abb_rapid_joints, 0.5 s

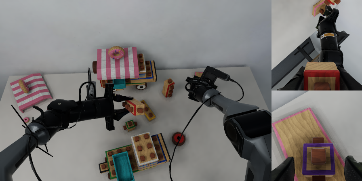R joints 12 122 -77 -69 35 104, 509 -314 47, 57 -43 -70, -61 -79 0, 53. L joints -17 92 -56 -88 44 -21, 338 22 213, 34 -84 -43, 74 -4 67, 31. Camera 14 15 800, 54 -3 -84, -5 -100 0
T_ROB_R: MoveAbsJ [12.2,122.5,-76.8,-69.4,35.2,104.5], vmax, fine, tool0;
T_ROB_R: g_MoveTo 52.5;
T_ROB_L: MoveAbsJ [-17.4,91.6,-56.4,-88.0,44.2,-20.6], vmax, fine, tool0;
T_ROB_L: g_MoveTo 30.9;

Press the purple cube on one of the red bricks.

T_ROB_R: MoveAbsJ [11.5,124.1,-77.9,-70.5,34.4,105.5], vmax, fine, tool0;
T_ROB_R: g_MoveTo 48.0;
T_ROB_L: MoveAbsJ [-17.4,91.6,-56.4,-88.0,44.3,-20.6], vmax, fine, tool0;
T_ROB_L: g_MoveTo 0.2;
